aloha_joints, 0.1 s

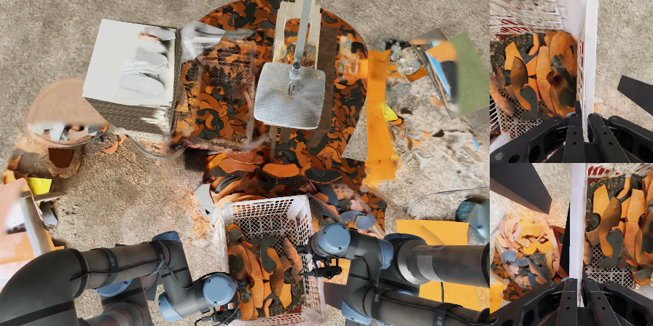R joints -8 -79 -160 -31 94 -114, 145 -184 -12, -7 1 -100, -25 97 3, 6. L joints -154 -89 -155 -25 88 -260, -3 82 -17, -2 -3 -100, -26 96 -2, 5. Camera 61 32 1258, 27 4 -96, 13 -99 0
[-2.686, -1.551, -2.698, -0.444, 1.541, -4.531, 0.06, -0.145, -1.387, -2.796, -0.539, 1.646, -1.986, 0.06]

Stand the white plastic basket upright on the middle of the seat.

[-2.688, -1.561, -2.698, -0.425, 1.542, -4.533, 0.00, -0.144, -1.395, -2.795, -0.520, 1.650, -1.987, 0.00]
